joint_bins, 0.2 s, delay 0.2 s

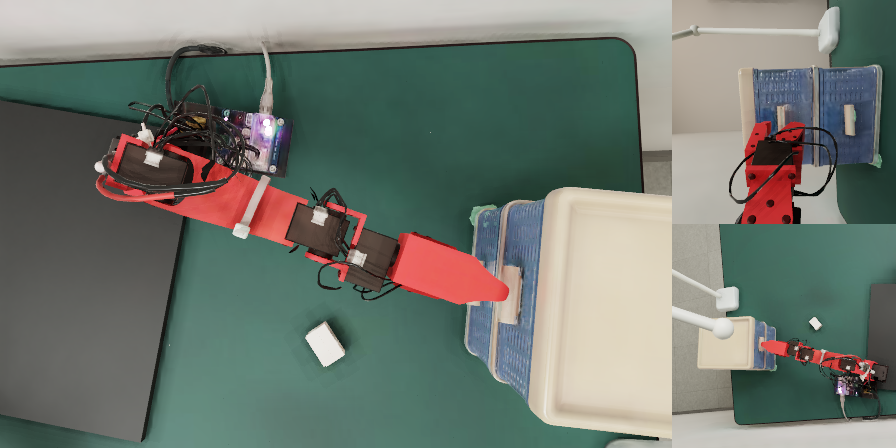R joints -82 21 -7 -9 90, 247 -42 120, 99 -16 -6, -6 3 -100, 23. Camera 167 -31 432, -5 4 -100, 98 17 -5

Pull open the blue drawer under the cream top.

129 131 123 130 128 0
